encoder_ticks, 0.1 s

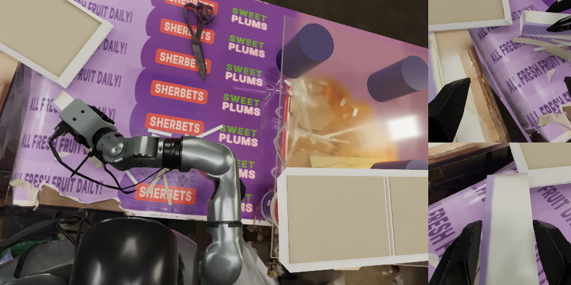R joints -98 -13 77 3 105 23 -39, 277 173 78, 48 67 -56, 82 -57 2, 42. L joints 46 71 92 -5 -42 45 -84, 164 345 171, 70 -41 -59, -49 -87 2, 82. Camera 149 9 717, 16 -23 -96, 9 -97 25
933,1900,2919,2087,3245,2307,1610,42,2577,2854,3093,1989,1566,2562,1090,82

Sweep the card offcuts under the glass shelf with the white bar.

900,2069,2881,2186,3295,2256,1466,0,2577,2854,3093,1989,1566,2562,1090,82
